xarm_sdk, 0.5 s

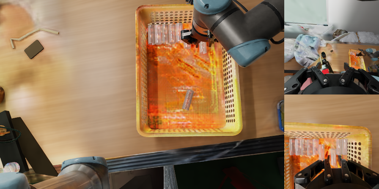R 498 12 28, 0 0 -100, -13 -99 0, 34. L 258 619 707, 47 -4 -88, 0 -100 4, 88. Camera 220 114 906, 17 12 -98, -14 -98 -15
right.set_servo_cartesian([498.3, 12.1, 28.2, 179.9, 0.0, -7.4])
right.set_gripper_position(334)
left.set_servo_cartesian([257.6, 618.6, 706.8, 177.2, -27.9, 1.3])
left.set_gripper_position(850)

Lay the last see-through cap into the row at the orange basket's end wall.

right.set_servo_cartesian([499.1, 12.3, 52.2, 180.1, -0.3, -7.3])
right.set_gripper_position(331)
